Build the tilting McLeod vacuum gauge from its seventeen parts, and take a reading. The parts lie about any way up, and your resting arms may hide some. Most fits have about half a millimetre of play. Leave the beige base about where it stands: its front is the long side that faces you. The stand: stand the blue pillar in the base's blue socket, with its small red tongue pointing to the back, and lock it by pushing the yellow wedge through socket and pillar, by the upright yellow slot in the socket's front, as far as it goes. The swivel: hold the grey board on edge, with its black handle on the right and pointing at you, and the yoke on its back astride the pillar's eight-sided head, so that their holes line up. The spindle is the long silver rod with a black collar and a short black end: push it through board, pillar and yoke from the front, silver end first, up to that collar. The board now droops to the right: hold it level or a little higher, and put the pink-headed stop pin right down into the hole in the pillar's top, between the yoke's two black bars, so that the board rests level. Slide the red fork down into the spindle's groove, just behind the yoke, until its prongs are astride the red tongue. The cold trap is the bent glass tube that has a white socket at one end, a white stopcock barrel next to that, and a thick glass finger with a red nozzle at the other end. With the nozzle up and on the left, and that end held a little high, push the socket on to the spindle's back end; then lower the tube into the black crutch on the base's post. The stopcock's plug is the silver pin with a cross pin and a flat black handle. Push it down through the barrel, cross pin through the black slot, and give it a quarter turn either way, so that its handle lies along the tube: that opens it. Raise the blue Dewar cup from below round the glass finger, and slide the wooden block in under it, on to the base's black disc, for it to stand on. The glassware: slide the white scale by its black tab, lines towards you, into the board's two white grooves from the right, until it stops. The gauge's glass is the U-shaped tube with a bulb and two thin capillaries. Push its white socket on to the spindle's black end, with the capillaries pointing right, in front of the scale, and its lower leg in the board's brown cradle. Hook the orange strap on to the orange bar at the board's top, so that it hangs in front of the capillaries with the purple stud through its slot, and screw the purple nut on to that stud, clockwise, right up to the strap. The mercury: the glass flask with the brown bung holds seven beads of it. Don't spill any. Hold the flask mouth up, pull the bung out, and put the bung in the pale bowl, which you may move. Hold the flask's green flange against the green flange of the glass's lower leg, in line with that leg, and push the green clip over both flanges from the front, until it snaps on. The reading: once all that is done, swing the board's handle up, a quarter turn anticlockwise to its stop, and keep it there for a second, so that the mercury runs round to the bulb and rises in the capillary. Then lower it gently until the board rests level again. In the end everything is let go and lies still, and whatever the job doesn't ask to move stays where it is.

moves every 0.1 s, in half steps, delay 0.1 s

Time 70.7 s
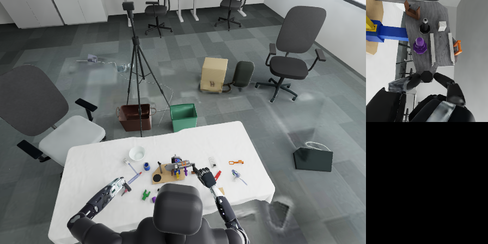C551 R519756366439498579493401492021e573770278 L412795349512596476429526566014e387726287

L500500500500500500490
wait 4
L500484500
L500468500
L510464503500504496490
L521466505501506490490
L542468513501512478490
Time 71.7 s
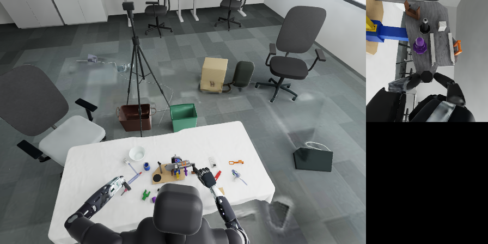C551 R519756366439498579493401492021e573770278 L414790349514596475431528567014e386723287

L557470517502516469490e502486520
L573464523505522461490e505488526
L578456527507528459490
L591442533510532450490
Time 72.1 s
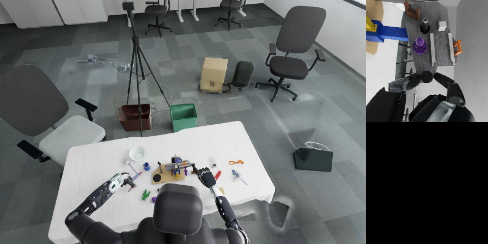C551 R519756366439498579493401492021e573770278 L427783352533590473450541576014e387722290

L599432536515534444490
L596424538519532443490
L594422539521532443490e525506539
L590414539525528444490e527502541
